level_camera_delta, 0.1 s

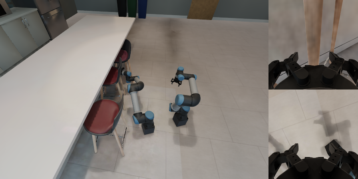R 590 1278 1354, -2 100 0, 88 2 -47, 85. L -306 1356 1771, -80 25 54, 58 15 80, 85. Camera 1746, 0 71 70, 100 0 0

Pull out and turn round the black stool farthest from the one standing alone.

L476508516500500500485
